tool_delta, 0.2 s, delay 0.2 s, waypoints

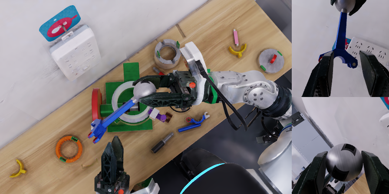R -4 674 155, -96 -28 -10, -26 62 74, 42. L -61 737 61, 6 -43 90, 22 89 41, 32. Camera 1050, 0 98 21, 100 0 0

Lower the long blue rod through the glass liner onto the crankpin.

R504503506498467480489 L489499477489493465538
